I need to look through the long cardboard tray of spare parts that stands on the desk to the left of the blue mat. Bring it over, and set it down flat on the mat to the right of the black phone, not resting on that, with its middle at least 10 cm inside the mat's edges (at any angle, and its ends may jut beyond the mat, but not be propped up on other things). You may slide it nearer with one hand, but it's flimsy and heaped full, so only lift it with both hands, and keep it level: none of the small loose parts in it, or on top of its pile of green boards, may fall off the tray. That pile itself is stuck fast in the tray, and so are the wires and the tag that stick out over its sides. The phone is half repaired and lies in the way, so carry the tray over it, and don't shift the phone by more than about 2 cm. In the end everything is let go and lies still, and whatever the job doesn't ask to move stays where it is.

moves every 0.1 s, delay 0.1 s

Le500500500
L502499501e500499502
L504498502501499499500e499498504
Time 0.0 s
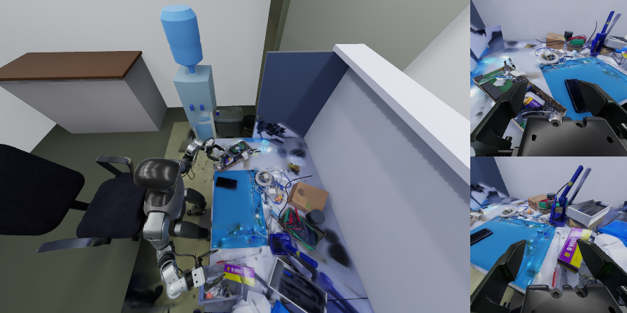C558 R488684235588525540540503408082e419694243 L480691373589526464465491407082e417699359

L507497502502499499500e498497506
L509496503503499499500e498495508
L512494503503499498500e498494510
L513494504502499498500e498493511
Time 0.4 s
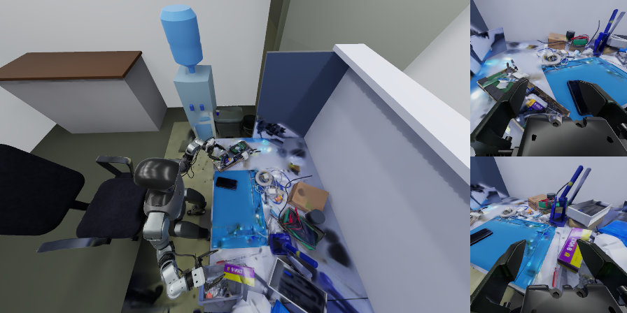C558 R488684235588525540540503408082e419694243 L483690375590527466467494406082e416697362

L515494503502498498500e498492512
L516494504502497498500e498490513
L517494504501497498500e497489513
L517494504500496499500e498488514
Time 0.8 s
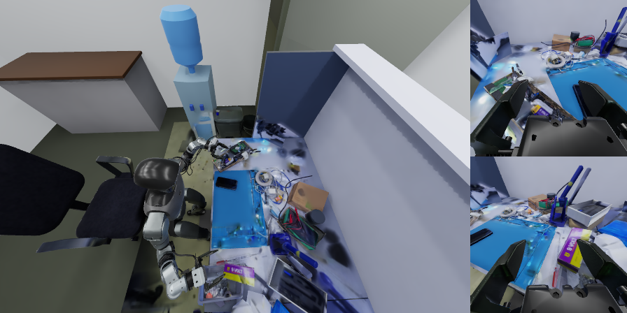C558 R488684235588525540540503408082e419694243 L488688376592526470470498405082e416694366

L517495504499495500500e498487514
L516496505498493501500e498486514
L516498506497492501500e498485514
L514500507497491502500e498484513
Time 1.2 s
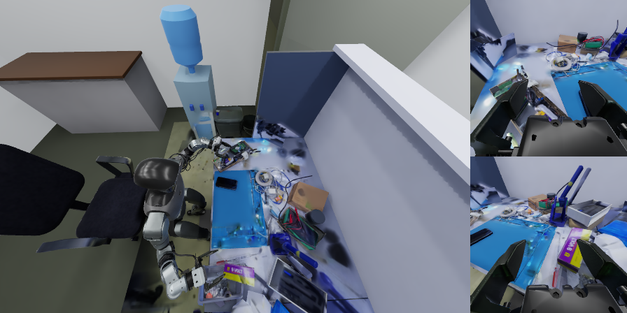C558 R488684235588525540540503408082e419694243 L494687378593528478477498403082e415689371

L513503509496489504500e499484513
L511505511496488505500e500483512
L509507512496487506500e501483512
L506510514496486508500e501483511
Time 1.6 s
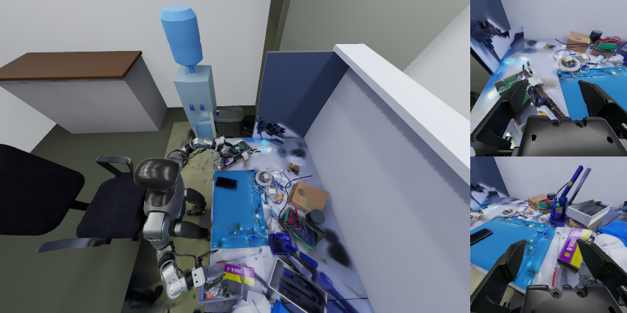C558 R488684235588525540540503408082e419694243 L497690381593535489491494401082e415683376

L503511515496485509500e502483510
L500513517496484510500e502483509
L498514518497484510500e502483508
L495514518498483511500e502484507
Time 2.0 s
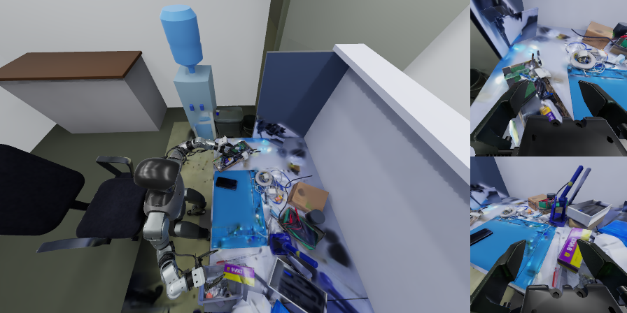C558 R488684235588525540540503408082e419694243 L497696386588547504510491401082e415677379

L493513518499484511500e503485506
L491512518499485511500e503486505
L490511518500485510500e503487504
L489509516500486509500e502489504
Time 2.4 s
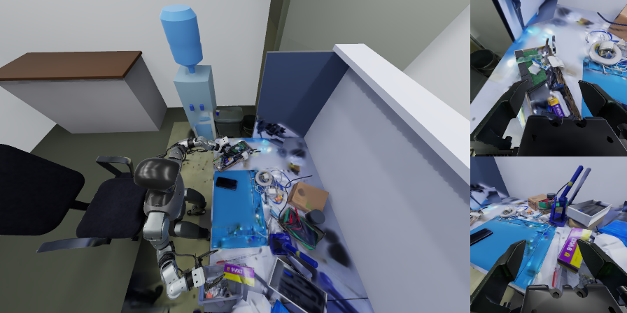C558 R488684235588525540540503408082e419694243 L494701391578560519528494404082e416672381

L490506514500488508500e502490503
L492504512500490506500e502492502
L494501510501493504500e502494502
L496499508501495502500e501496501
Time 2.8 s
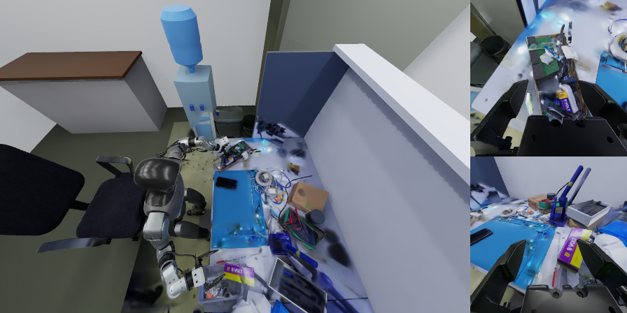C558 R488684235588525540540503408082e419694243 L490705394568567528539498408082e417669382

L499496506501497500500e501497501
L501494504
L502494504
L502494504
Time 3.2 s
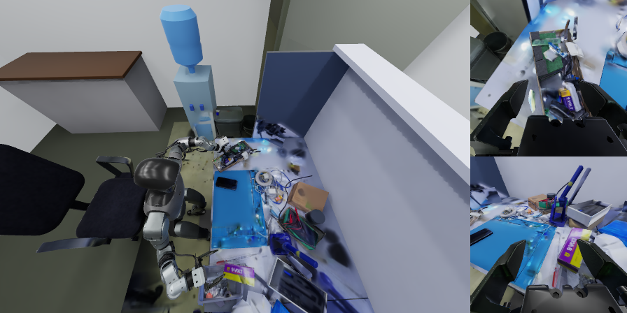C558 R488684235588525540540503408082e419694243 L489705395567568529541499409082e416669382

L502494504
L502494503
L502496502
L501498501
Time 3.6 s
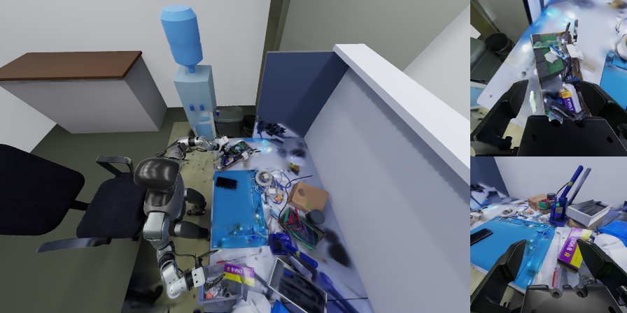C558 R488684235588525540540503408082e419694243 L489704396567568530541499409082e417669382

hold
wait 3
R500499506498498502500 L503501501500498499494
R501498512497495504500 L505502501501496498494
R501495522494491507493 L506510503502493497500
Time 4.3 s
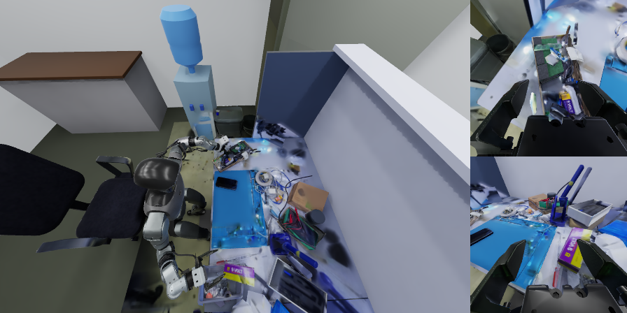C558 R488684236587527541542502409082e419693241 L491703396568566532543499410077e418670382

R501494529492488509493e502483477 L506518505502491497500
R501494535491486510492e507479473 L508520508503491497500e509524492
R501495538493485511495 L508520510504491497500e510523491
R501496537493486512493 L508519510504493498500
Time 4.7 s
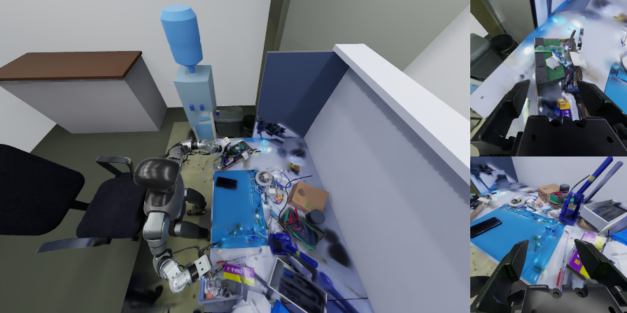C558 R488681247576542550556497417071e422687234 L495709397568562540553496415076e420675380

R500496535493486512495 L507517510504494499500
R499497533493487512493 L507514508503497500500
R499498529494489511495 L506512506
R499500521495492509500 L504509503
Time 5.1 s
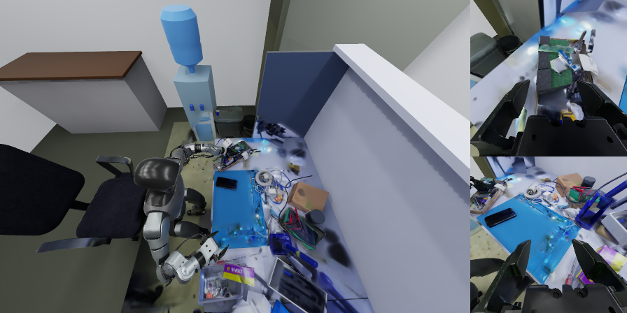C558 R489679259561555557570497429063e432679228 L497713401566559546558499419076e423680378

R499501517496494508495 L503507501
R500499514496495506500 L502505500
R500498513497495506500 L503504499
R499498512499495506500 L502503498
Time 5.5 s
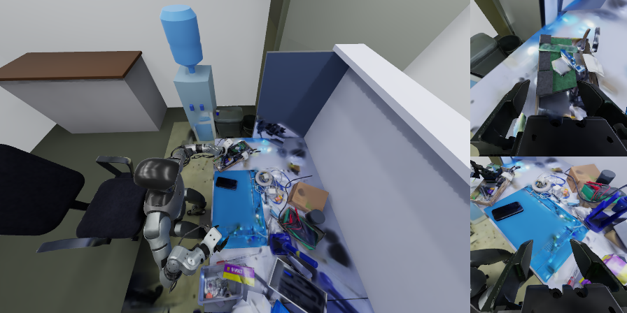C558 R488679265552563557576497435058e438672226 L498715402566560546558499419076e425680378

R500498510500496504500 L502503498
R502497506500498503500 L502502498
R502497505499499502500 L502502498500500500494
R502496505499499502500 L502502498500501500494
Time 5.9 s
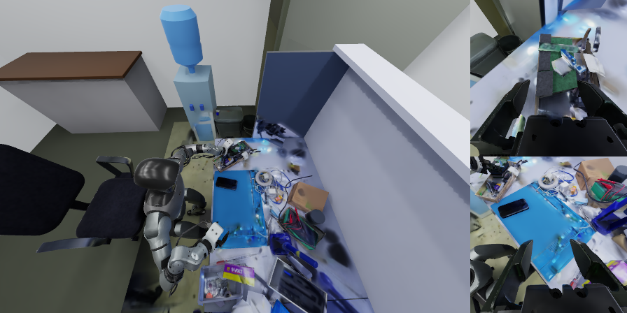C558 R488679268546567558579499438058e440667225 L498715402566560546558499419074e425680378

R501496506499498502500 L501503498
R502496504
R502497501 L501501499501500500460
R503497499 L500501499500500500460
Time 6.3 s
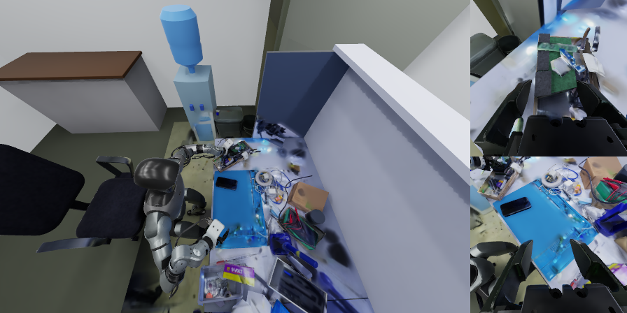C558 R488679270543569559581500441058e442665225 L499715401567559545557498418061e425680378

R503495499 L500501500500500500460
R503495499 L500501500500500500460
R503495499 L500501500500500500460
R503496498
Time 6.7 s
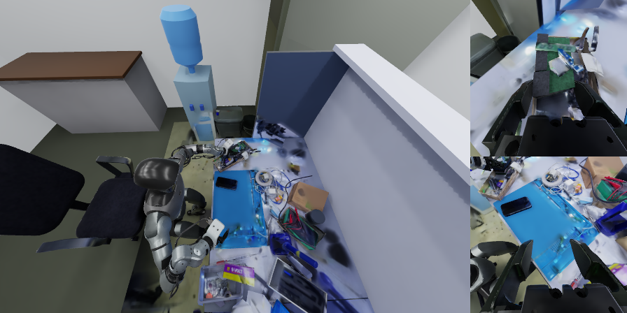C558 R488679270543569559580501440058e442664225 L499715401567559545557499418061e425681378

R503496499
R501497500
hold
hold
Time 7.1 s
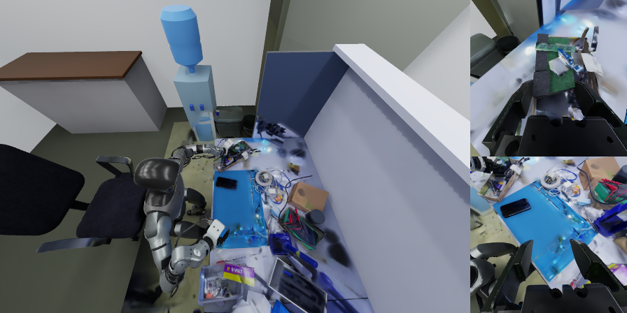C558 R489678270544568558580500440058e442664225 L499715401567559546557499418061e425681378

hold
hold
R499503506500497501500 L499500500
R497505512500495501500 L499499499
R494510525500491500493 L499499498500502501490
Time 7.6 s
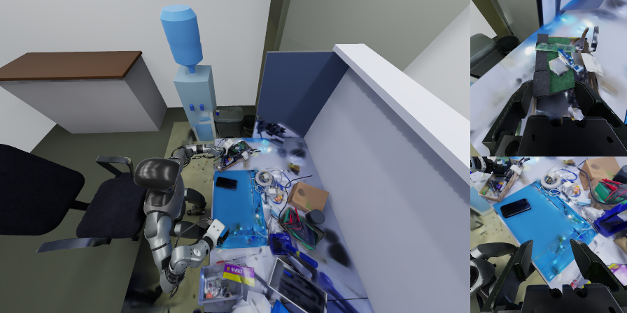C558 R488678272543568560581501442058e443665226 L499715401567559546557499418061e425681378

R492513534500489500493 L499499498
R490514533500488501500 L499499497500503501490
R489515533500488501494 L499499497500504500490
R490515536500487500494 L499499496500504500490
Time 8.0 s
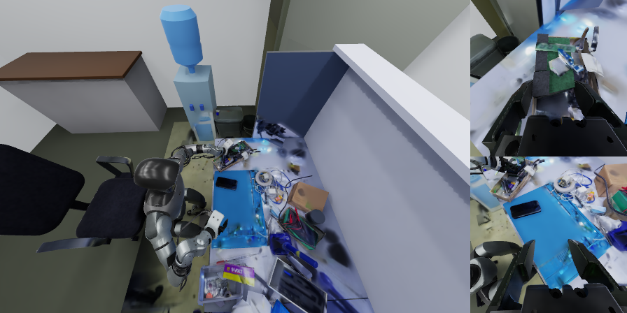C558 R486682283535567566588501452049e448667229 L498715401567559545556499417061e425680378

R489515540500486500500e514504512 L499499495500505500490
R492513526499490501500e507497504 L500499495500504500490
R490513528500490502494 L500499494500505500490
R492513533501489501494 L500499493499506500490
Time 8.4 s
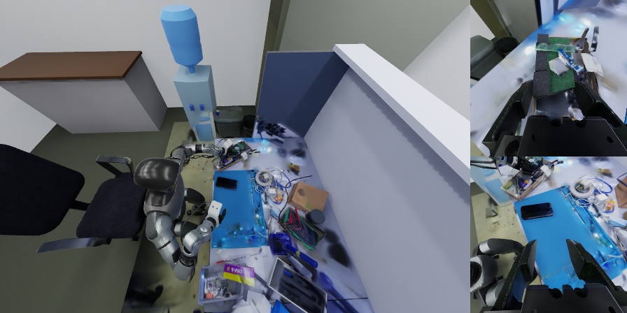C558 R483686294525567570594501465044e453669233 L498715401568559543554499416061e423680378

R491514539500487500500 L500499492499507500490
R495512526499491499500e510496508 L501499492499506501490
R494512526500491499494e510495508 L501499492499506500490
R492513531501489500495 L501499491499506500490
